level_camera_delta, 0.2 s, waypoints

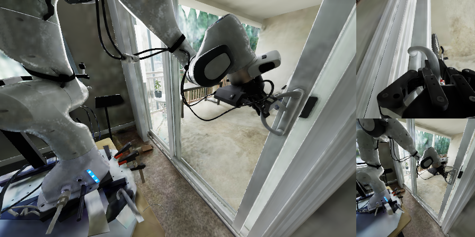R 315 182 386, 61 79 5, -18 8 98, 21. Camera 437, -1 45 89, 100 3 0

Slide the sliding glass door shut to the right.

R541505476497501500479
